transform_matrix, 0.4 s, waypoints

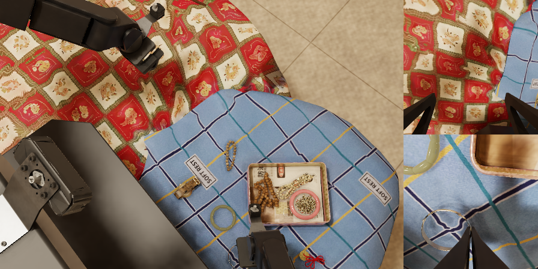R 307 -200 33, -8 1 -100, 82 -56 -7, 2. L 387 327 208, 19 2 -98, 12 -99 1, 89. Camera 137 -203 1285, 21 25 -95, 77 -64 0
right matrix: 0.561 0.825 -0.075 0.307 0.827 -0.562 0.006 -0.200 -0.037 -0.066 -0.997 0.033; gripper: 0.002
left matrix: 0.974 0.115 0.195 0.387 0.115 -0.993 0.015 0.327 0.195 0.007 -0.981 0.208; gripper: 0.089

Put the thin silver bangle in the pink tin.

right matrix: 0.894 0.447 0.036 0.408 0.447 -0.894 0.027 -0.201 0.045 -0.008 -0.999 0.084; gripper: 0.000
left matrix: 0.974 0.115 0.194 0.387 0.114 -0.993 0.015 0.327 0.195 0.008 -0.981 0.208; gripper: 0.090
